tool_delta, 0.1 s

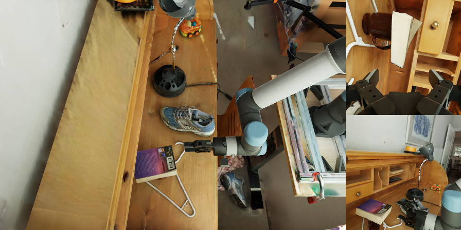R 57 925 310, -99 12 1, -12 -98 -14, 85. Camera 1049, 0 90 44, 100 -1 0

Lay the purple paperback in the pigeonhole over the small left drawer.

R513482510506514514500
